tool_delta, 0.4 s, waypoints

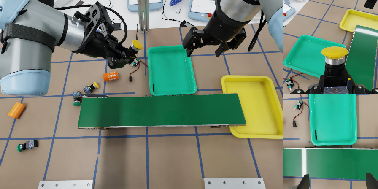R 167 401 314, -10 99 10, 99 10 2, 89. L -70 413 331, 62 75 24, 35 0 -94, 41. Camera 792, -5 91 41, 100 6 0

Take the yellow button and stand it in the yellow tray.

R534356487561474472500 L500500500500500500460
